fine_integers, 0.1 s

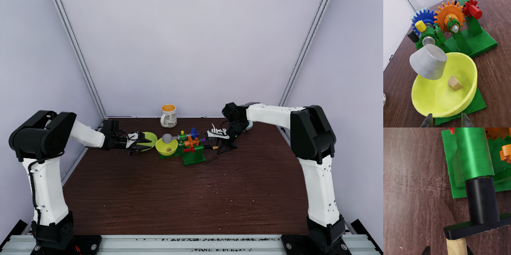R 367 -124 86, -8 48 -88, 99 10 -4, 30. L 405 205 87, 25 -91 -33, -89 -9 -44, 26. Camera -171 6 665, 77 -1 -63, 0 -100 1
36706,-12440,8556,-18338,-19985,-4325,2996,40536,20546,8708,14041,-17443,14642,2578

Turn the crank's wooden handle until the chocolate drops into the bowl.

36904,-14141,13323,-18246,-20018,-4542,2962,40542,20548,8724,14040,-17443,14645,2518
